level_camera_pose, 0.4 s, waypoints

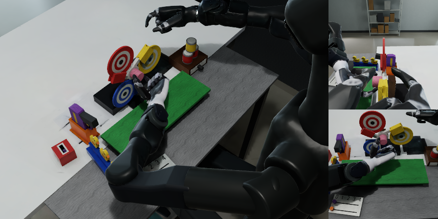R -44 739 932, -65 17 -74, -75 1 67, 26, tips 12 98 168, 13 142 185, -2 93 119, -22 96 123, -41 100 123. L -87 873 842, -77 -11 63, 49 53 69, 36, tips 30 103 166, 32 161 174, 30 105 106, 50 108 102, 68 113 99. Camera 1036, 0 78 62, 100 0 0
R489685483435517426425501567026t500500500i500500500m500500500r500500500l500500500 L478718461423489563549553569036t500500500i500500500m500500500r500500500l500500500

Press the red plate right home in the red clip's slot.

R489686483434519427426501568032t500501500 L478718461429481568543565563009i500499500
